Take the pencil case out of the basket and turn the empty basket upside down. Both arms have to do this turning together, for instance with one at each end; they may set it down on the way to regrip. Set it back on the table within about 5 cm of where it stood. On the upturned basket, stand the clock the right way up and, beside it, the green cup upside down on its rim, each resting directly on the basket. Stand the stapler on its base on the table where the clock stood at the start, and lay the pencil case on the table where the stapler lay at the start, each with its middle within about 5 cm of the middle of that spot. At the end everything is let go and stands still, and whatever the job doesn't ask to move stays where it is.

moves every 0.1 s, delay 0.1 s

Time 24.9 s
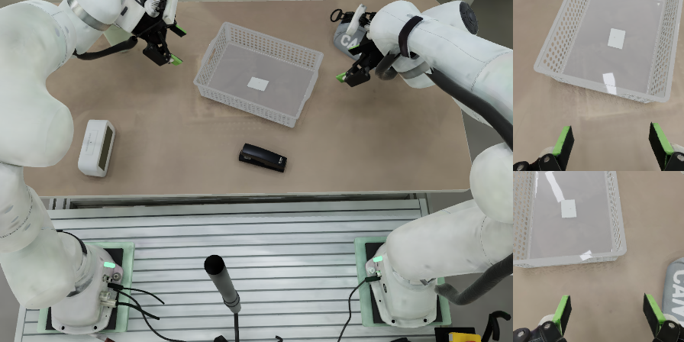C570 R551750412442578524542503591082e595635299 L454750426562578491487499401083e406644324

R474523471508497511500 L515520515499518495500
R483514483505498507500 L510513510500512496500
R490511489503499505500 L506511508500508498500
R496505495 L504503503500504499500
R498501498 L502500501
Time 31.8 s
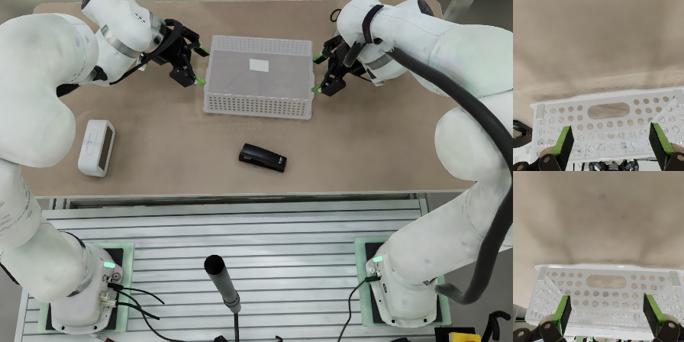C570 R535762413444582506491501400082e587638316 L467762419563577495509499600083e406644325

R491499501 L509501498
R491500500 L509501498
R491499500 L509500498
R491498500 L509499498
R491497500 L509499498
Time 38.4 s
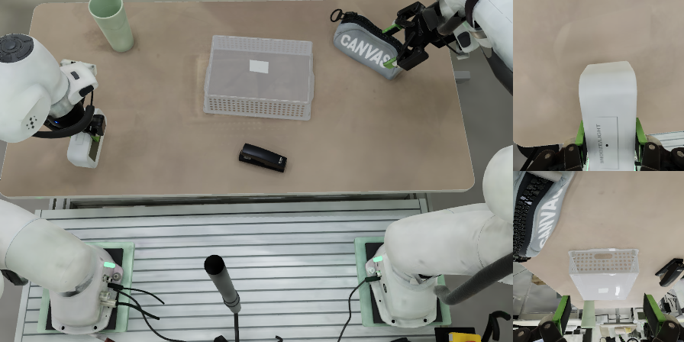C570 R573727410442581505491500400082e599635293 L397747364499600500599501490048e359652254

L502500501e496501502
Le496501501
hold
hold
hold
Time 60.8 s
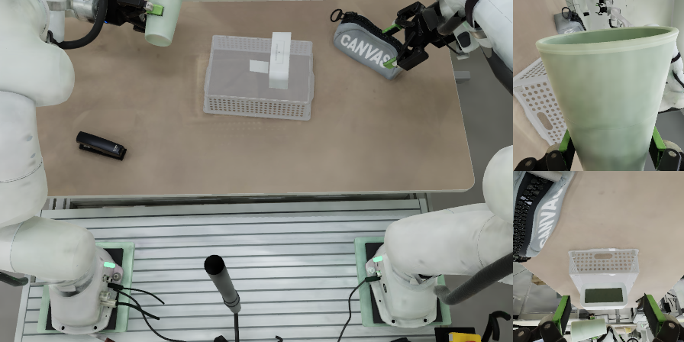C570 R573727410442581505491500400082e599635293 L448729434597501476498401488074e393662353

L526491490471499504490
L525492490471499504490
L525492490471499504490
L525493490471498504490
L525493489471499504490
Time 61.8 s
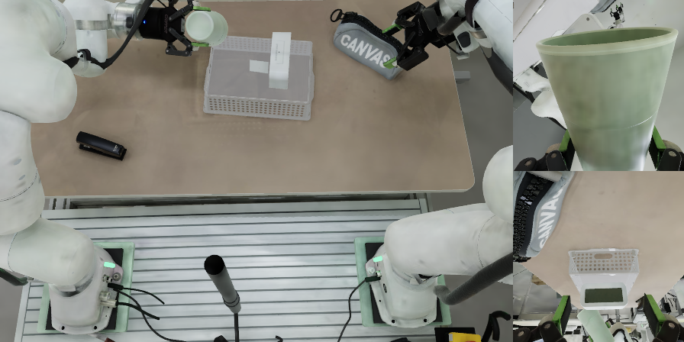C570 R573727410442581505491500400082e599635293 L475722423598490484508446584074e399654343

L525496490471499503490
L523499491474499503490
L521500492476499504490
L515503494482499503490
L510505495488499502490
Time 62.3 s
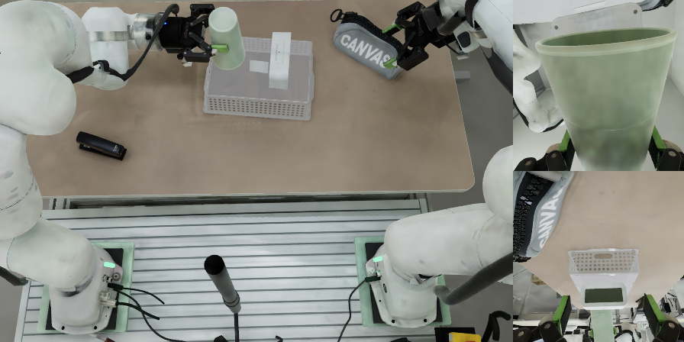C570 R573727410442581505491500400082e599635293 L487722419599490490509492599074e401650338

L505509497494500500490
L503512499
L502510500
L501507500
L500503500
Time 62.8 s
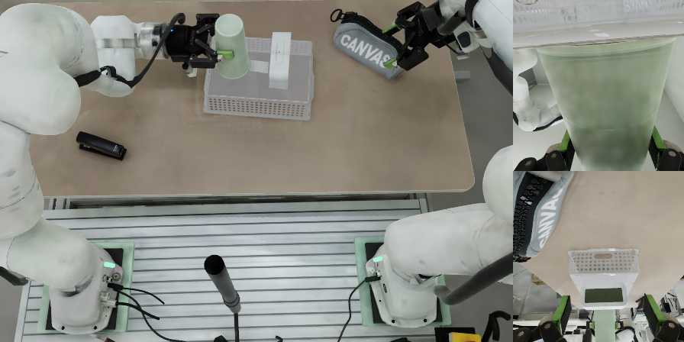C570 R573727410442581505491500400082e599635293 L489727418599489492509500600074e403651339

L500503500
L500502500
L500502500
L500502500
L500502500
L500502500
L500502500
L500502500
L500502500
L500502500500500501514
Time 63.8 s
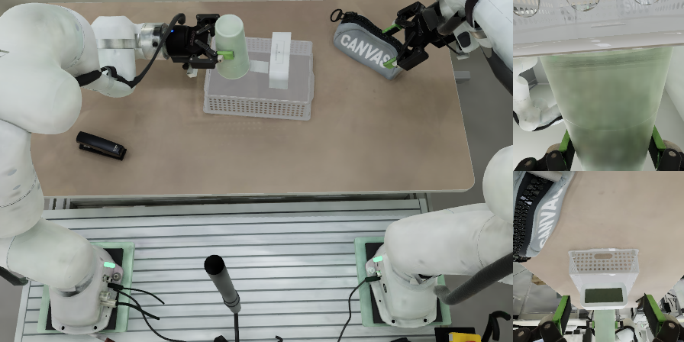C570 R573727410442581505491500400082e599635293 L489727418599489491509500600074e403652340

L500502500500500501509
L500502500500500501509
hold
L491498500
L481498501
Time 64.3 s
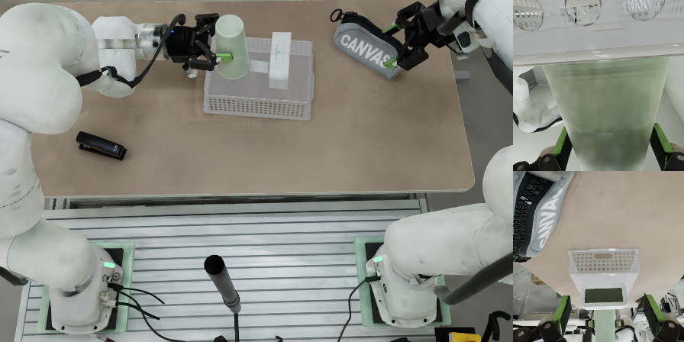C570 R573727410442581505491500400082e599635293 L489728418599490492509500600083e402652340

L466497503
L460497503
L456492503
L457487502
L466486501
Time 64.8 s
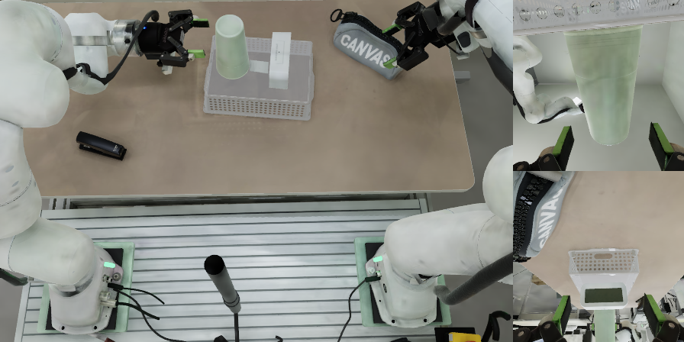C570 R573727410442581505491500400082e599635293 L470726420599490492508500600083e397651340

L475489501
L490495500
L497498499
hold
hold
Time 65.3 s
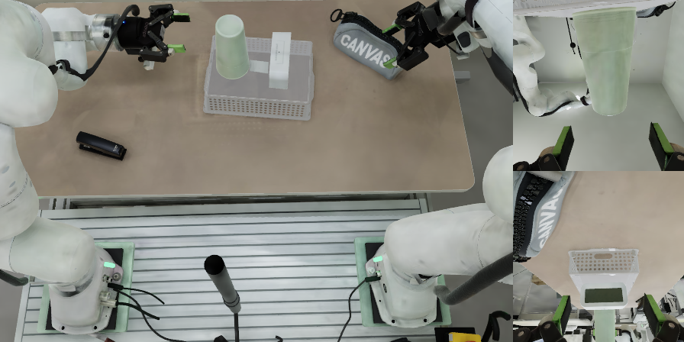C570 R573727410442581505491500400082e599635293 L461722420599490491509500600083e394649338

hold
hold
hold
hold
hold
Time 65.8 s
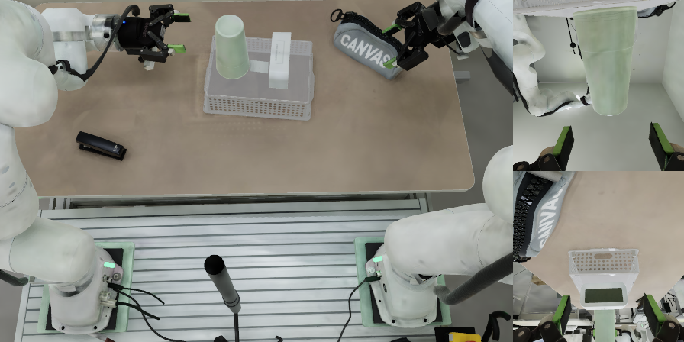C570 R573727410442581505491500400082e599635293 L462722420599490491509500600083e394649338

hold
hold
hold
hold
hold
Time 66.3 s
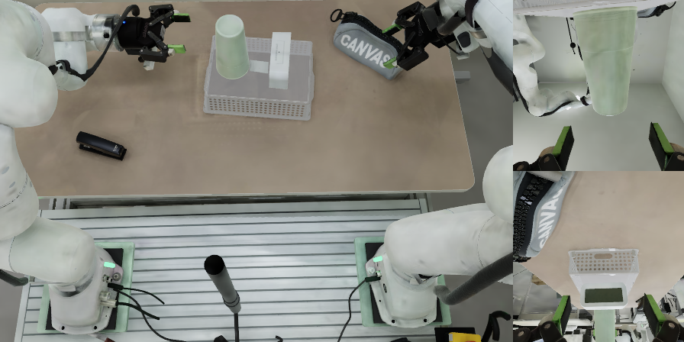C570 R573727410442581505491500400082e599635293 L462722420599490491509500600083e394649338

hold
hold
hold
hold
hold
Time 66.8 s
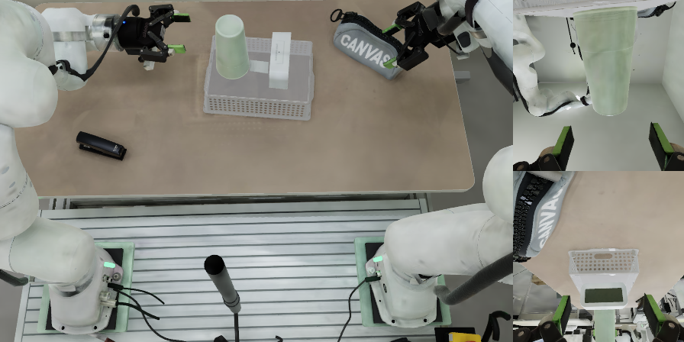C570 R573727410442581505491500400082e599635293 L462722420599490491509500600083e394649338

done
